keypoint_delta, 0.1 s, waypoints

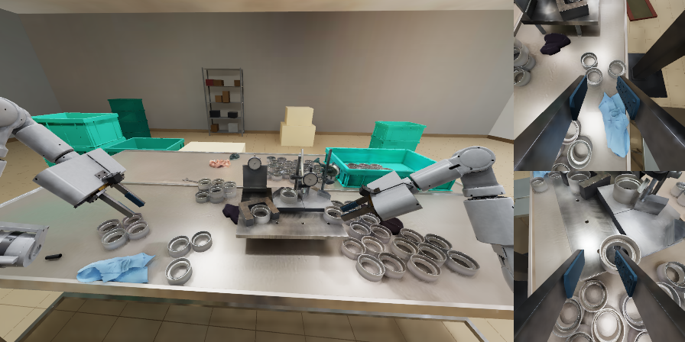R 296 366 453, -65 71 27, 38 0 93, 40. L -348 309 400, 62 78 1, 1 1 -100, 39. Base. Camera 512, 0 43 90, 100 -1 0

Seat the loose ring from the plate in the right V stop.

R490509511502502502498502494 L500500500499499496499499505 B500500500
